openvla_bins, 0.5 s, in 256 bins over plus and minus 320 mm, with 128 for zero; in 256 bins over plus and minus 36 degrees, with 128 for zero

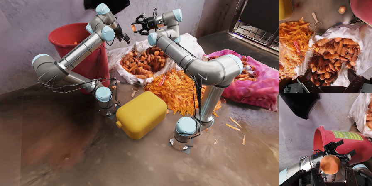R -36 -460 983, -90 5 43, 33 73 60, 52. L -117 -410 1120, 37 34 86, -76 -41 50, 87. Camera 980, 0 -70 -71

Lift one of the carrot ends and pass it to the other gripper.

128 128 128 128 128 128 34 134 124 116 140 194 156 254
